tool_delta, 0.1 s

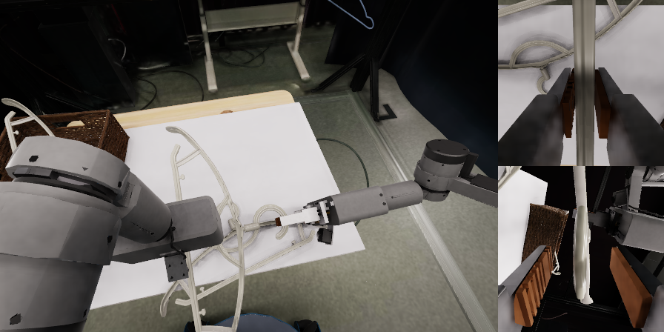R 59 412 135, -98 -1 -22, 7 -96 -28, 36. L -112 414 94, -2 100 8, -98 0 -21, 10. Base. Camera 586, -1 86 52, 100 1 0

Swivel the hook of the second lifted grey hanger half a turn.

R501501486499500502501 L495508498499499500490 B500500500
